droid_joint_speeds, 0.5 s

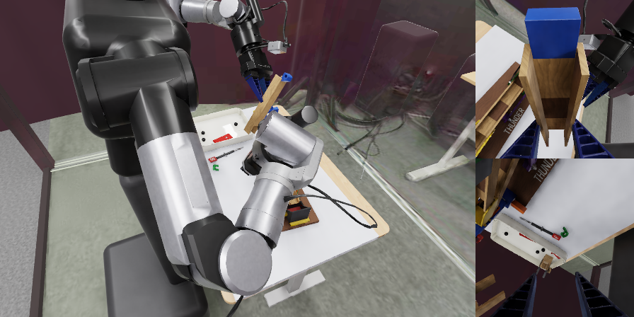R joints -8 -56 16 -132 -79 72 9, 225 -107 236, 5 58 -81, -82 -44 -36, 43. L joints -46 62 -38 -114 107 54 101, 321 5 349, -1 -83 -55, -82 -31 48, 34. Camera -19 -605 821, 26 64 -72, 92 -38 0

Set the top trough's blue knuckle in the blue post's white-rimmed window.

[-0.21, 0.15, 0.52, -0.18, 0.72, 0.24, 0.02, 0.59, -0.12, -0.06, -0.14, 0.15, 0.02, 0.02, -0.63, 0.99]
